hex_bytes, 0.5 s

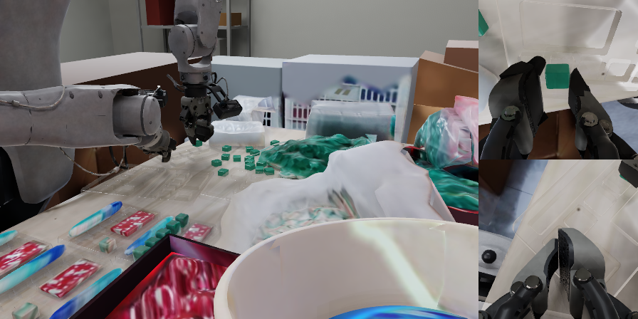R -188 322 943, 7 57 82, 100 0 -9, 0. L -111 310 1008, 0 100 0, -68 0 -74, 18. Camera 352, 0 34 94, 100 1 0

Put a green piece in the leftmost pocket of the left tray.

800800800800800800FFF7C782C8337FC80D94DFFF
